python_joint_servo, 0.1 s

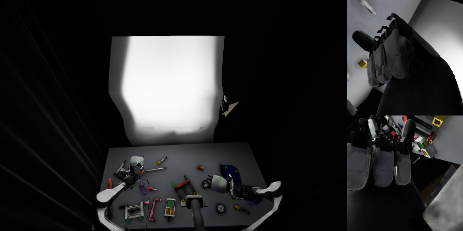R joints -73 -50 63 -31 71 -73, 373 -196 100, 12 31 -94, -30 -90 -33, 69, tips 28 123 76, 31 29 84, 25 75 10, 40 75 -2, 55 74 -18. L joints 42 -66 84 -79 -24 126, 530 297 38, 3 -47 -88, 100 9 -1, 28, tips 35 -101 69, 35 -46 71, 16 -73 11, 30 -72 -4, 44 -72 -18. Camera -56 55 1193, 70 -2 -71, -4 -100 -2
right.servo_j([-1.268, -0.874, 1.099, -0.534, 1.241, -1.276])
right.gripper.move(0.069)
right.move_thumb(0.028, 0.123, 0.076)
right.move_index(0.031, 0.029, 0.084)
right.move_middle(0.025, 0.075, 0.010)
right.move_ring(0.040, 0.075, -0.002)
right.move_little(0.055, 0.074, -0.018)
left.servo_j([0.739, -1.159, 1.472, -1.382, -0.413, 2.202])
left.gripper.move(0.028)
left.move_thumb(0.035, -0.101, 0.069)
left.move_index(0.035, -0.046, 0.071)
left.move_middle(0.016, -0.073, 0.011)
left.move_ring(0.030, -0.072, -0.004)
left.move_little(0.044, -0.072, -0.018)

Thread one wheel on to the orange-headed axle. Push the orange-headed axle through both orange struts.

right.servo_j([-1.275, -0.905, 1.089, -0.564, 1.213, -1.441])
right.gripper.move(0.075)
right.move_index(0.032, 0.029, 0.084)
left.servo_j([0.743, -1.155, 1.473, -1.369, -0.419, 2.183])
left.gripper.move(0.035)
left.move_thumb(0.035, -0.100, 0.069)
left.move_index(0.035, -0.047, 0.071)
